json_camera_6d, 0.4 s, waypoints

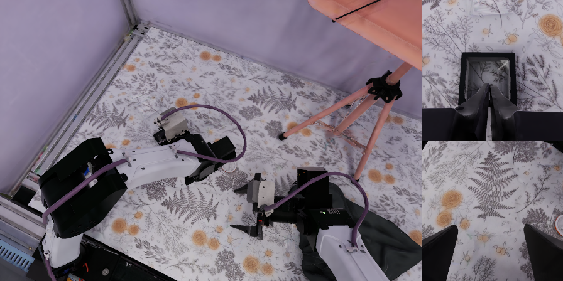R 61 165 659, -94 0 35, 14 -91 38, 81. L -114 -4 784, -52 -52 68, 82 -53 22, 0. Camera 760, 0 -38 -92
{"right": {"position": [0.061, 0.165, 0.659], "rotation": [-0.315, -0.404, -0.859, 0.142, -0.915, 0.378], "gripper": 0.081}, "left": {"position": [-0.114, -0.004, 0.784], "rotation": [-0.247, -0.668, -0.702, 0.821, -0.529, 0.216], "gripper": 0.000}}

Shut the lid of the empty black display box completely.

{"right": {"position": [0.062, 0.165, 0.660], "rotation": [-0.320, -0.404, -0.857, 0.142, -0.915, 0.378], "gripper": 0.082}, "left": {"position": [-0.114, -0.013, 0.757], "rotation": [-0.245, -0.681, -0.690, 0.826, -0.520, 0.220], "gripper": 0.000}}
